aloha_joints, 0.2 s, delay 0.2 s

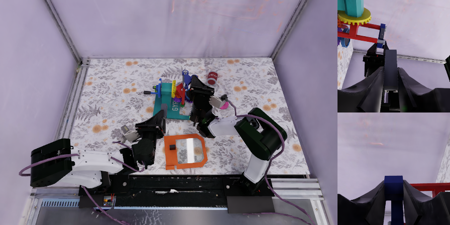R joints 41 101 43 59 54 89, 414 -88 226, 98 -21 3, 3 1 -100, 24. L joints -78 71 22 45 -70 -105, 231 60 238, 100 -6 0, 1 20 98, 18. Camera -194 15 965, 51 2 -86, 1 -100 -1
[-1.369, 1.246, 0.376, 0.778, -1.224, -1.829, 0.21, 0.720, 1.760, 0.749, 1.023, 0.951, 1.549, 0.28]

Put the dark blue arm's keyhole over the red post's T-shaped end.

[-1.369, 1.246, 0.376, 0.778, -1.224, -1.829, 0.00, 0.762, 1.786, 0.807, 0.966, 1.030, 1.573, 0.00]
